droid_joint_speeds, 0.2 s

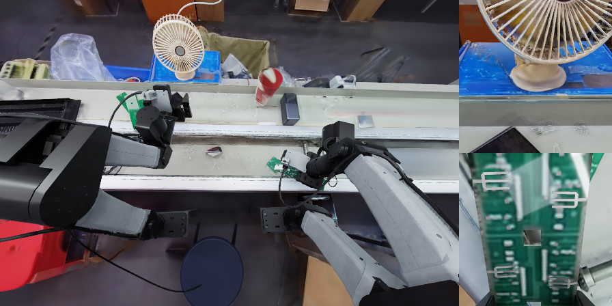R joints -17 66 34 -57 0 -79, 149 -276 40, 2 -1 -100, 89 -46 2, 44. L joints -10 104 26 69 -6 -3, 430 175 113, 99 -6 -15, -6 -100 3, 97. Camera 63 -1 559, 31 -4 -95, -4 -100 3

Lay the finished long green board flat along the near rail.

[-0.02, -0.12, -0.08, -0.04, 0.00, -0.35, 0.67, 0.28, -0.13, 0.00, -0.16, 0.06, 0.01, 0.00]
